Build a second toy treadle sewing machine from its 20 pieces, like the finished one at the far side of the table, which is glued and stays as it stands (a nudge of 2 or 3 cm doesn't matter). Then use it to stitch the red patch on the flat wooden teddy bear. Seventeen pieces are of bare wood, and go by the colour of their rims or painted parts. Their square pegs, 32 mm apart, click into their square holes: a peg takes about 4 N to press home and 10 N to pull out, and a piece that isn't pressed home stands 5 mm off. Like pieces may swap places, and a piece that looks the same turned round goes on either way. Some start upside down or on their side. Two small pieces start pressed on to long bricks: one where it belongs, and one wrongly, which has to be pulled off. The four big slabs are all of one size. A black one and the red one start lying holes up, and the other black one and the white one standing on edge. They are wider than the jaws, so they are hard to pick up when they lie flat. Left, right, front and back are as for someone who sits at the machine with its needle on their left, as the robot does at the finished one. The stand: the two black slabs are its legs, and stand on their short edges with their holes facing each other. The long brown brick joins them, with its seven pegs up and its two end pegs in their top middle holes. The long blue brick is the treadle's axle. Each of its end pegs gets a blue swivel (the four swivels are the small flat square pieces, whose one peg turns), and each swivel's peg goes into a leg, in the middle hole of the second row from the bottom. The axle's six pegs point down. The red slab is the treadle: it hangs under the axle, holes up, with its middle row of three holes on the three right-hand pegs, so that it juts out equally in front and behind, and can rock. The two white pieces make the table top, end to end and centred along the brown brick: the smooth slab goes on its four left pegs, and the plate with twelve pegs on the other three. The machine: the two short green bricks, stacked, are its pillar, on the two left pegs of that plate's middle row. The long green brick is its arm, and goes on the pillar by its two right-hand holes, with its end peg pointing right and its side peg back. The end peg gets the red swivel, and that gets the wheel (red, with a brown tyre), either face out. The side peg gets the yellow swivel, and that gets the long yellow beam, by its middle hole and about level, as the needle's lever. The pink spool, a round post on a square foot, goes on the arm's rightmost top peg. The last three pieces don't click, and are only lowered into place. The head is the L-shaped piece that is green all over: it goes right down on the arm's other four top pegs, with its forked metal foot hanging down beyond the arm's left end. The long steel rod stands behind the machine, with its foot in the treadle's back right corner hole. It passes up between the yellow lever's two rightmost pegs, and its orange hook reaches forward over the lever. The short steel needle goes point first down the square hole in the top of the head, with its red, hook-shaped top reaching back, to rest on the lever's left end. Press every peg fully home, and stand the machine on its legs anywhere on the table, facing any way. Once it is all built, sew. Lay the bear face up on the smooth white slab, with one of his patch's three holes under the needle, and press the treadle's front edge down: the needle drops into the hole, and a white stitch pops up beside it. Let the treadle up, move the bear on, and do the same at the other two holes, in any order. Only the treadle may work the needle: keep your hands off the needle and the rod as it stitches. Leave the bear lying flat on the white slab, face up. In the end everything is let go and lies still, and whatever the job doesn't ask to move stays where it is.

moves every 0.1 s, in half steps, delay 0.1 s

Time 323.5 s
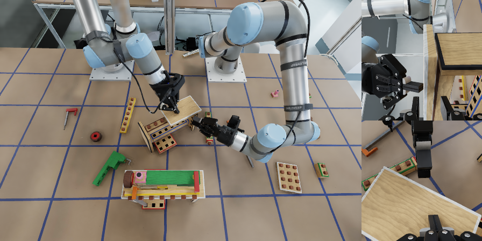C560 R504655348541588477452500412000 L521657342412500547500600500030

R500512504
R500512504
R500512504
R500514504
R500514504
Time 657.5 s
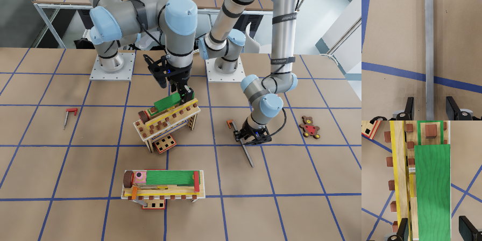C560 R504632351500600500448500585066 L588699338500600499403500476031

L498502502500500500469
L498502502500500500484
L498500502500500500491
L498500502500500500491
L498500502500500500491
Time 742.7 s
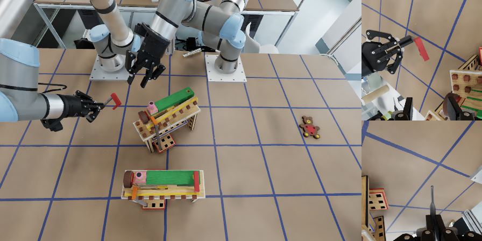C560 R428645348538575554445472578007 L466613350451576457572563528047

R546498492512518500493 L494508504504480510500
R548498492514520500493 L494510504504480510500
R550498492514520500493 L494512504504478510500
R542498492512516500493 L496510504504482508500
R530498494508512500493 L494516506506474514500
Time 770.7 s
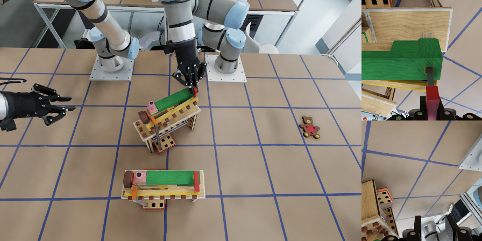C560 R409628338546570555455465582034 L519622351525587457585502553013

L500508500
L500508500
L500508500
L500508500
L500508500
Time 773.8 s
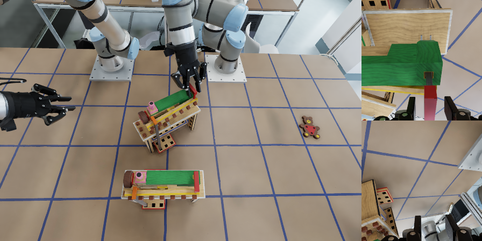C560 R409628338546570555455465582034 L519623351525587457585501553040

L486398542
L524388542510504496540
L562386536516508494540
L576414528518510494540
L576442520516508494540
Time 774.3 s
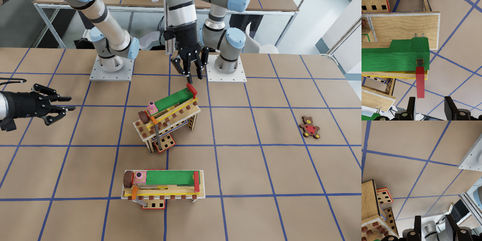C560 R409628338546570555455465582034 L522609357526588460586498551052

L568466514514508496534
L558482510512506496519
L554490508510506498506
L552494506510506498507
L550496506510504498500
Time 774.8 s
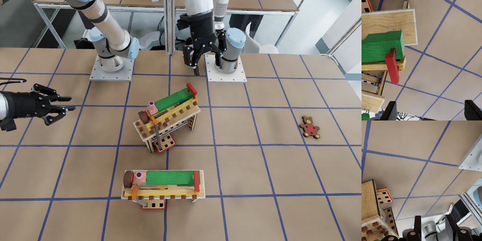C560 R409628338546570555455465582034 L531604358527590465588493548085

L544500506508504498500
L544500506508504498500
L544500506508504498500
L546502506508504498500
L548502506508504500500
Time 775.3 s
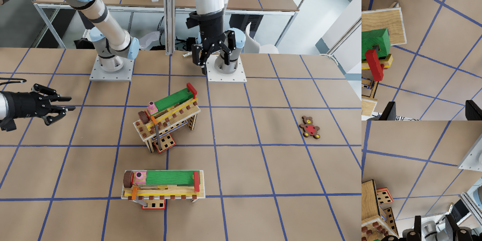C560 R409628338546570555455465582034 L538604359527591468589490545086

L548502506508506500500
L550502506508506500500
L550502506508506500500
L544502506508504498500
L544502506508504500500
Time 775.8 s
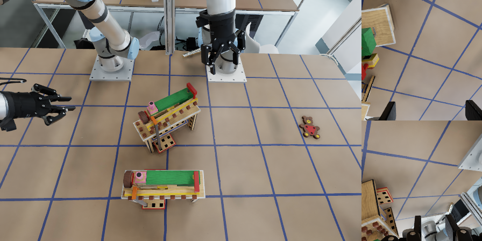C560 R409628338546570555455465582034 L545604360526592471590488542086

L544504506508504500500
L546504506508504500500
L548504506508506500500
L548502506508506500500
L550502506508506500500
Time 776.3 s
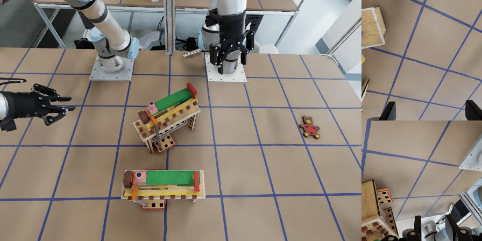C560 R409628338546570555455465582034 L551604360526593474591486540086

L550502506508506500500
L542502506506504500500
L542502506506504500500
L544502506506504500500
L546504506506504502500
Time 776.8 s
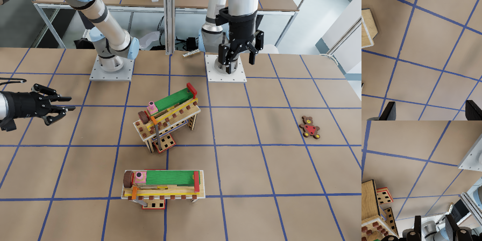C560 R409628338546570555455465582034 L558604361525594476592485537086

L548504506506506502500
L548504506506506502500
L548502506508506502500
L550502506508506502500
L544502506506504502500
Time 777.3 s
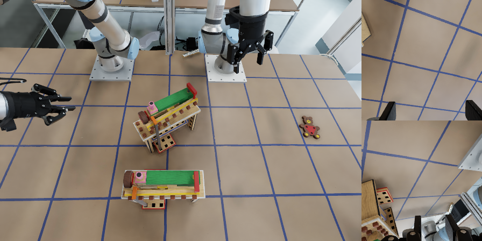C560 R409628338546570555455465582034 L566604362523595479593485534086

L544502506506504502500
L544502506506504502500
L546504506506506502500
L546502506506506502500
L548502506506506502500
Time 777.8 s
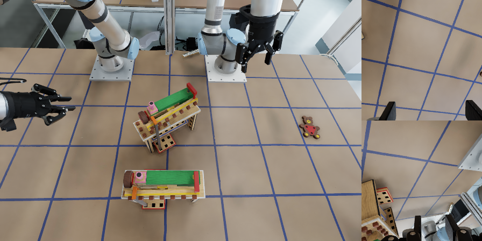C560 R409628338546570555455465582034 L573604363522596481594485531086

L548502506506506502500
L548502506506506502500
L542502504504504502500
L542504504504504502500
L544504504504504502500
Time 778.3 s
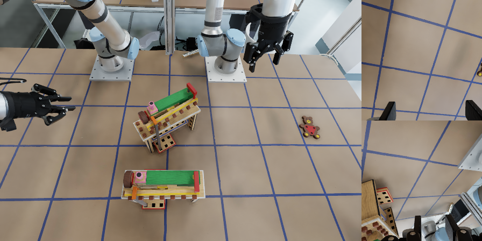C560 R409628338546570555455465582034 L580604363520596483595485528086

L546504506504506502500
L548502506506506502500
L548502506506506502500
L548502506506506504500
L550500506504506504500
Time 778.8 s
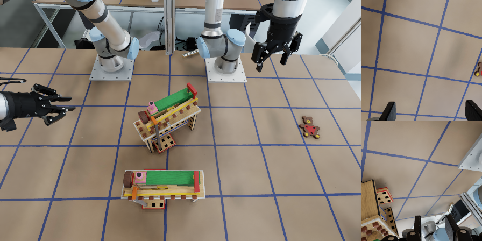C560 R409628338546570555455465582034 L587604364519597485596485525086

L542500504504506504500
L544500504502506502500
L544500504502506502500
L546500506502506502500
L548502506504506504500
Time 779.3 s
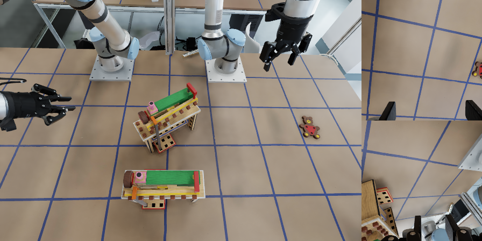C560 R409628338546570555455465582034 L594604364517597486597486522086

L548502506504506504500
L548502506504506504500
L548500504504504504500
L542502504
L544502504502504502500
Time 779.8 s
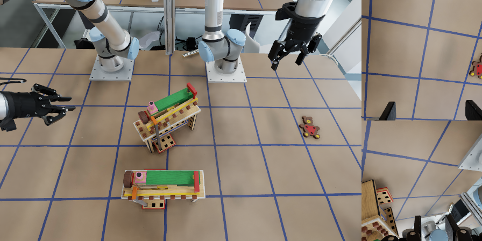C560 R409628338546570555455465582034 L601604365515598487597488519086

L544502504502506502500
L546502504502506504500
L548502504502506504500
L548502504502506504500
L550502504502506504500
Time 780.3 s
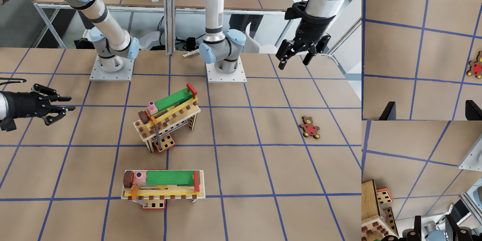C560 R409628338546570555455465582034 L607604366513598488598489517086

L550502504502506504500
L544502504502506504500
L544502504502506504500
L544502504502504504500
L546502504502504504500
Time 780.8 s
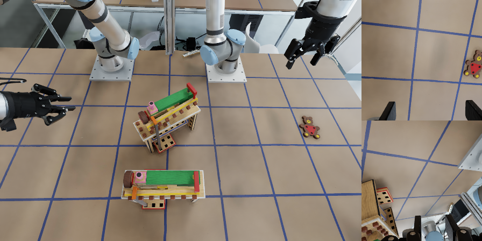C560 R409628338546570555455465582034 L614604367511599488599491514086

L548502504502506504500
L548502504502506504500
L550502504502506504500
L550502504502506504500
L544502504
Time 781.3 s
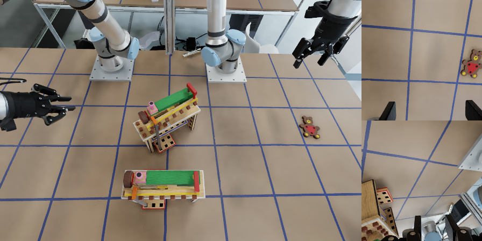C560 R409628338546570555455465582034 L621604367509599488599492511086

L544502504500504502500
L544504504500506502500
L546504504500506502500
L548506502500506504500
L548506502500506504500
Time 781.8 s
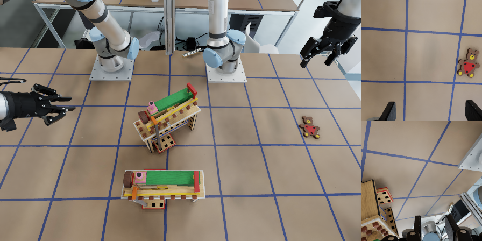C560 R409628338546570555455465582034 L627604368507599489599493508086

L550506502500506504500
L550506504500506504500
L544506504
L542510504498504504500
L542514504498504504500
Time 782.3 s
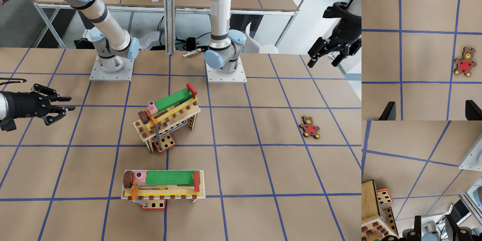C560 R409628338546570555455465582034 L635605368505599488600495505086

L542518504498506504500
L544520502498506502500
L544522504498506502500
L546524504500506502500
L546524504500506504500
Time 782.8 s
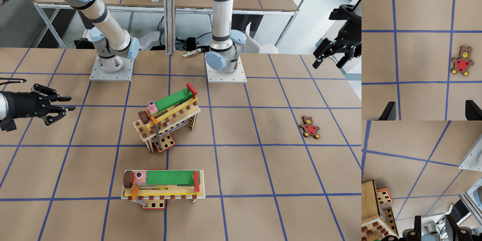C560 R409628338546570555455465582034 L641607369504599487600497502086

L540522504
L536526502498504504500
L534528502498504502500
L534532502498506502500
L534538502498506502500
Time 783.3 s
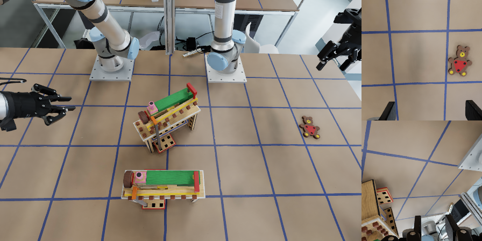C560 R409628338546570555455465582034 L647610369502599486600498500086

L534538502498506502500
L534540502498506502500
L534540502498506504500
L530536502498504504500
L528538502498504502500
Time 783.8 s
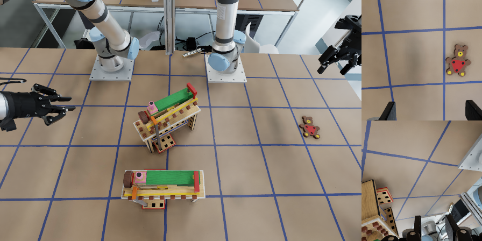C560 R409628338546570555455465582034 L652615370501599485600499497086

L526538502496504502500
L526542502496506502500
L526544502496506502500
L526546502496506502500
L526546502496506502500
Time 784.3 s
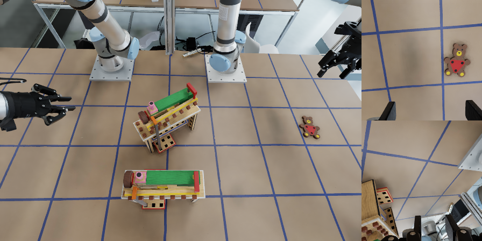C560 R409628338546570555455465582034 L656621370499599483600500494086

L526546502496506502500
L522540502
L522540502
L524542502498504502500
L524544502496504502500
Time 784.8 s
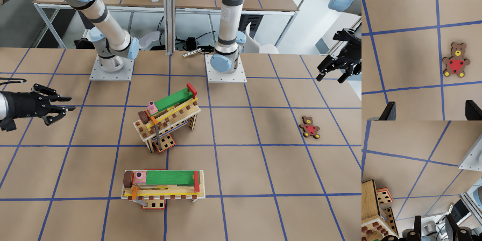C560 R409628338546570555455465582034 L660627370498598481600500492086

L526546502496506502500
L526546502496506502500
L526546504496506500500
L526546504496506500500
L522540502
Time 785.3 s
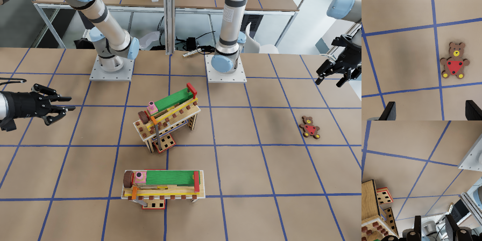C560 R409628338546570555455465582034 L663633370497598479599501489086

L522542502496504500500
L522542502
L524544502496504500500
L524544502496504500500
L524546502496506500500
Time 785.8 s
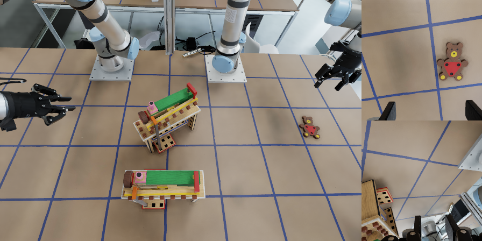C560 R409628338546570555455465582034 L667639371497597477599500487086

L526546502496506500500
L526546502496506500500
L522542502496504500500
L522542502
L522542504
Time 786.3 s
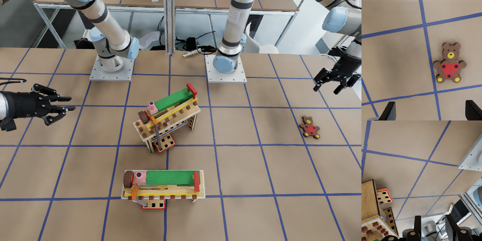C560 R409628338546570555455465582034 L671645371497597475599499484086

L524544504
L524544504
L524546502
L524546502
L526546502
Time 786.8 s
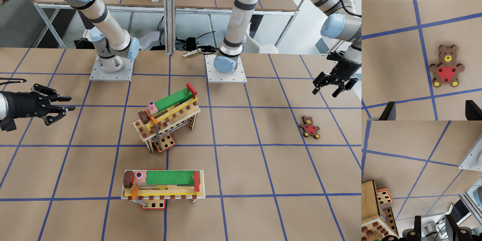C560 R409628338546570555455465582034 L674651371497597475599499484086

L522542502
L522542502
L522542504
L524544504
L524544504
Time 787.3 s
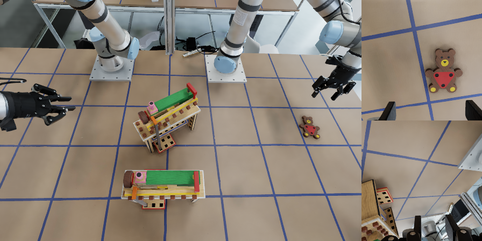C560 R409628338546570555455465582034 L678657372497597475599499484086

L524546504
L524546502
L524546502
L522542502
L522542502
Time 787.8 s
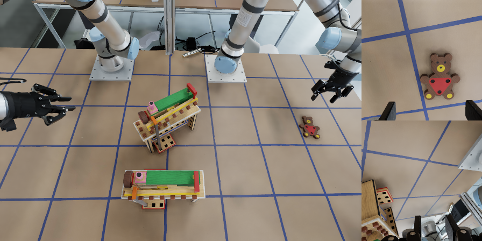C560 R409628338546570555455465582034 L681663372497597475599499484086

L522542502
L522544502
L522546502
L524546504
L524546504
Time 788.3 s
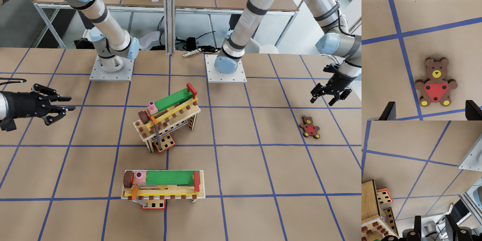C560 R409628338546570555455465582034 L685669372497597475599499484086

L522546504
L520542502
L516540500
L514538500
L510536498
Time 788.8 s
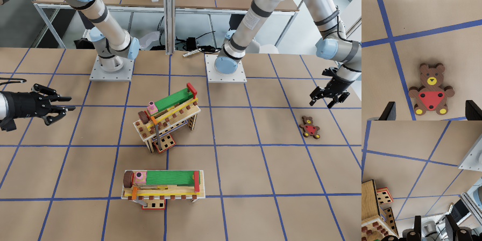C560 R409628338546570555455465582034 L688674372497597475599499484086

L508534498
L506532498
L506530498
L504528498
L504524498
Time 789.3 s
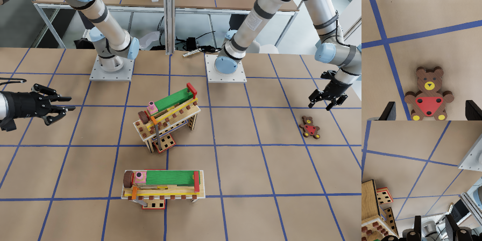C560 R409628338546570555455465582034 L689679372497597475599499484086

L504522498
L502520500
L502520500
L502518500
L502518500
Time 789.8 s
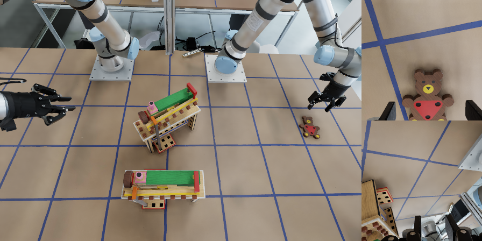C560 R409628338546570555455465582034 L690681372497597475599499484086

L502516500
L502514500
L500514500
L500512500
L500512500
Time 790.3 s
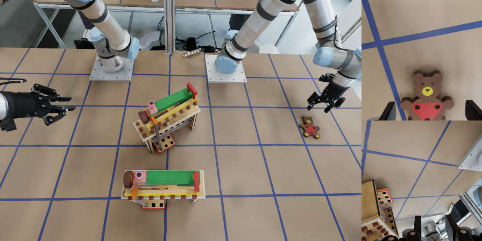C560 R409628338546570555455465582034 L691683371497597475599499484086

L500512500
L500512500
L500512500
L500512500
L500512500
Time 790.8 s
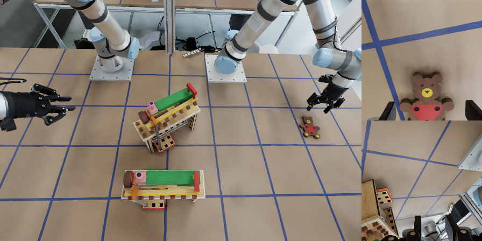C560 R409628338546570555455465582034 L691684371497597475599499484086

L502512498
L500510500
L500510500
L500506500
L500506500
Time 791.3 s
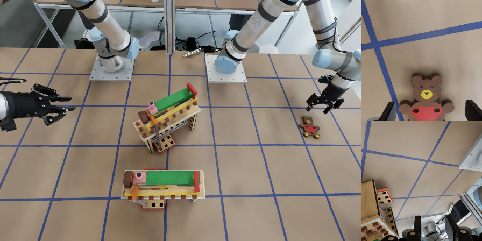C560 R409628338546570555455465582034 L691685371497597475599499484086

L498504500
L498504500
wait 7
L500510496
L498520494
L498528492
L498528494
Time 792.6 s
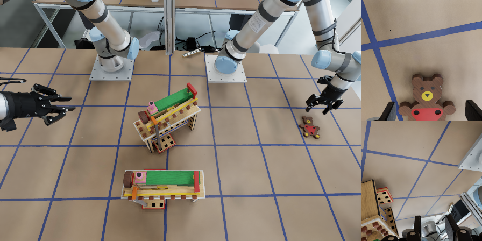C560 R409628338546570555455465582034 L691687371496597475599500484086

L498528494
L498526494
L498526494
L498524494
L500524494
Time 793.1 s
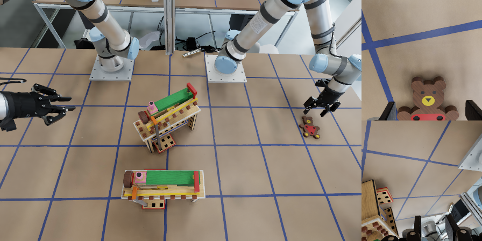C560 R409628338546570555455465582034 L690692370496597475599500484086

L500522494
L500520494
L500518494
L500516496
L498516496
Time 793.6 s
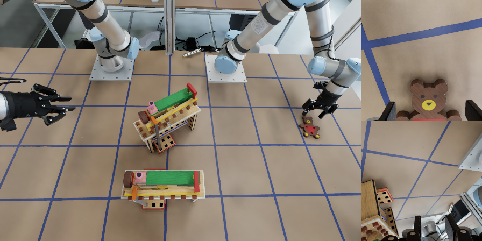C560 R409628338546570555455465582034 L690694369496597475599500484086

L498512498
L500512498
L500510498
L500510498
L500510498
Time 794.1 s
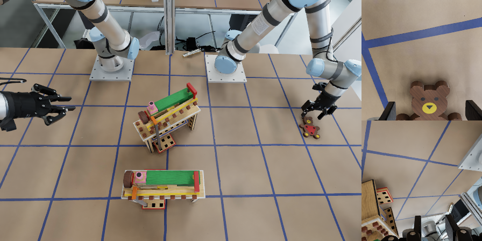C560 R409628338546570555455465582034 L690696369496597475599500484086

L500510498
L500508498
L500508498
L500508498
L500508498
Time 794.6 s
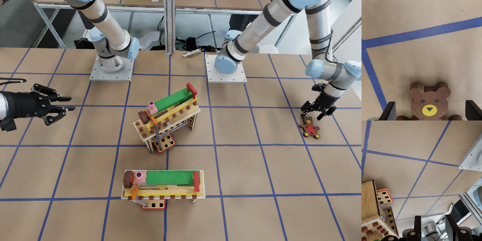C560 R409628338546570555455465582034 L690698368496597475599500484086

L500508498
L500508498
L500508498
L500508498
L500506500
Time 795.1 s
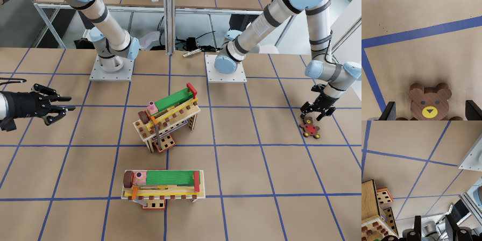C560 R409628338546570555455465582034 L690699368496597475599500484086

hold
L500502500500500500460
L500502500500500500460
L500500500500500500460
hold
